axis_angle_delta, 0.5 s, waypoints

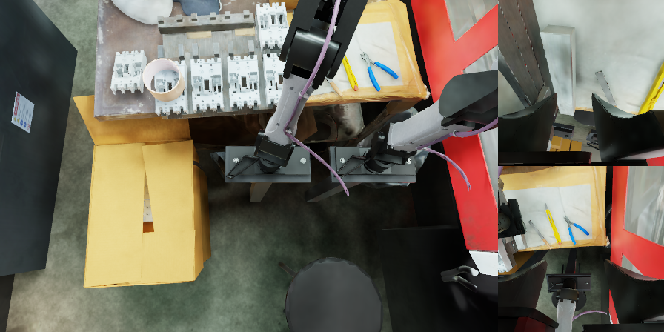R 274 -187 306, 46 0 -89, 0 -100 0, 87. L 288 38 48, 5 15 -99, 9 -99 -15, 51. Camera -187 218 795, 22 -3 -98, -1 -100 3

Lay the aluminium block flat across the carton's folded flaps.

right position: 0.0 0.0 0.0; rotation: 0.32 -0.64 -0.70 0.1
left position: 1.7 1.6 -0.8; rotation: 0.85 0.52 -0.09 6.9; gripper: 4.4
